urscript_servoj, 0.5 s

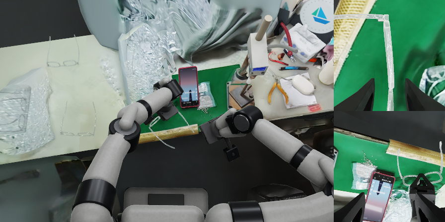R joints -71 77 -72 -131 -70 -55 -32, 320 -164 220, 23 12 -97, -45 89 0, 53. L joints -60 -12 -86 -35 -123 -69 19, 433 15 30, -12 14 -98, 77 64 0, 32. Camera 30 -16 1252, 33 1 -94, 0 -100 -1
servoj([-1.2435, 1.3371, -1.2610, -2.2857, -1.2272, -0.9546, -0.5595]) # right
rq_move(105) # right
servoj([-1.0487, -0.2050, -1.4953, -0.6154, -2.1404, -1.2066, 0.3302]) # left
rq_move(164) # left

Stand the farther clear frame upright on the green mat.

rq_move(101) # right
servoj([-1.2030, -0.0778, -1.4918, -0.8483, -1.9204, -1.2959, 0.2119]) # left
rq_move(162) # left
